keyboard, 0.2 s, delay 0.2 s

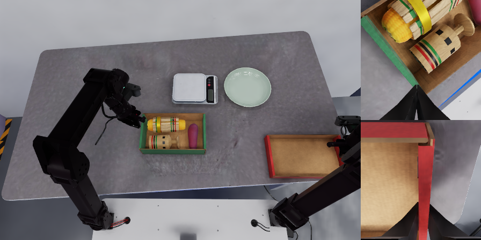R 561 848 216, 0 97 -26, 100 -1 -2, 8. L -198 745 311, 30 93 -23, 78 -38 -50, 0. Camera 878, -5 91 41, 100 5 0

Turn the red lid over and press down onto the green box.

R> x8 L> a11 r3 w2 k3 q7 l3 x1
